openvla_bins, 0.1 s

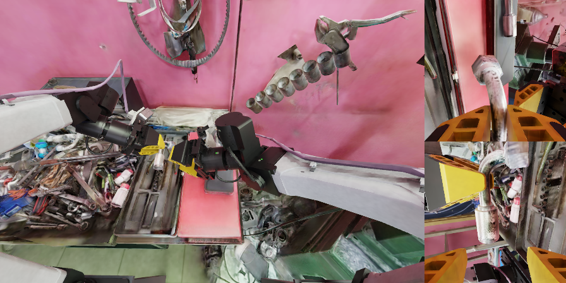R -89 55 439, -92 12 38, 38 53 75, 49. L -151 15 477, 79 33 51, 61 -47 -64, 12. Camera 557, -1 -61 -79

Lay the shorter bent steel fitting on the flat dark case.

128 128 128 128 128 128 135 128 128 128 128 128 128 0
